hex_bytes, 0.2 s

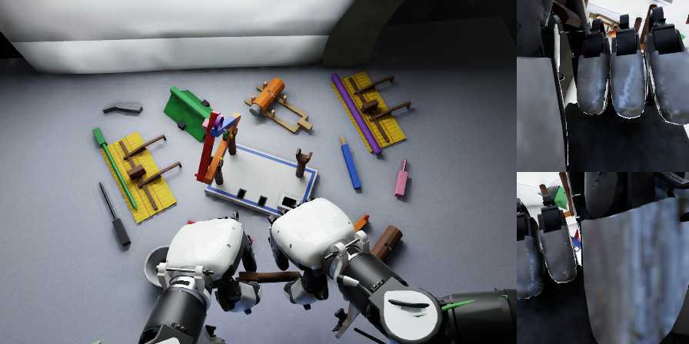R 41 648 111, -45 86 -25, 30 -13 -95, 20, tips 23 96 79, 27 54 85, 23 74 8, 40 72 -2, 58 70 -13. L -7 633 105, 80 60 2, -16 19 97, 12, tips 35 -90 67, 36 -56 74, 15 -76 6, 30 -74 -6, 46 -72 -18. Camera 744, 0 92 40, 100 0 0

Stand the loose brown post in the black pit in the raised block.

7FE80773D7F48057EEBB48008008008008008008008008008008008008008008007E18048087FD7FD809FFF800800800800800800800800800800800800800800800
